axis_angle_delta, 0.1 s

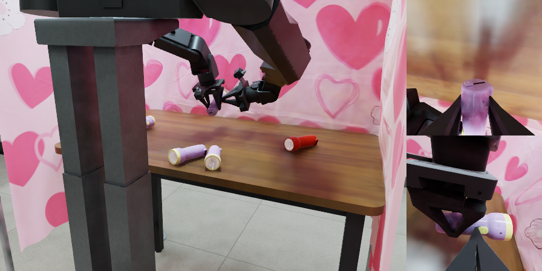R 580 43 124, -3 97 -26, 90 14 40, 0. L 549 68 100, 25 -16 -96, -3 98 -18, 36. Camera -569 -399 377, 87 40 -30, 42 -91 0

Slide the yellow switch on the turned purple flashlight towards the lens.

right position: 0.2 -2.3 1.0; rotation: -0.14 -0.80 -0.59 2.2
left position: -1.0 -0.9 -0.4; rotation: -0.23 0.52 -0.83 1.9; gripper: 2.0
